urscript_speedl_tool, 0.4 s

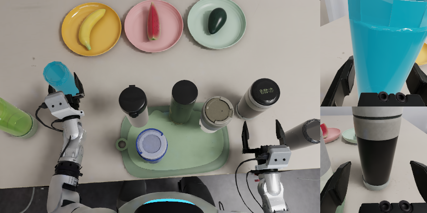R 279 832 181, -5 0 100, 100 0 5, 82. L -281 843 320, -26 2 97, 97 -2 26, 63. Camera 939, 0 96 27, 100 0 0

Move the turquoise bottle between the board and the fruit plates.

speedl(in_tool([0.000, 0.000, 0.000, 0.00, 0.00, 0.00]), a=5) # right
rq_move(0) # right
speedl(in_tool([-0.031, 0.002, 0.004, 0.00, 0.01, 0.00]), a=5) # left
rq_move(185) # left
